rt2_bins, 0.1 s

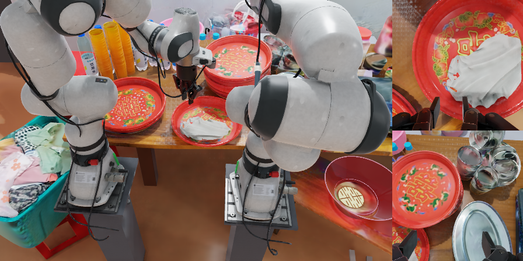R 352 -328 403, 51 0 -86, 4 -100 2, 89. L 274 -14 138, 0 0 -100, -67 -74 0, 34. Camera -641 -126 914, 69 6 -72, 8 -100 0

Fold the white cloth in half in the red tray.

0 128 128 128 128 128 128 0 128 128 128 128 128 128 157
